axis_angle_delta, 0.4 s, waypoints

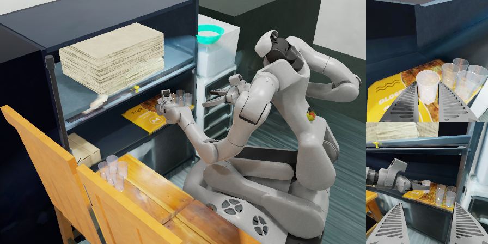R 336 -252 167, 92 2 -38, 2 -100 -1, 119. L 583 -235 83, 50 -75 -43, -83 -55 1, 49. Camera -221 1463 1256, 31 -76 -56, -93 -38 0

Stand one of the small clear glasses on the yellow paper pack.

right gripper: 11.9
left position: 0.3 -1.3 0.2; rotation: -0.90 -0.33 -0.27 0.4; gripper: 4.4
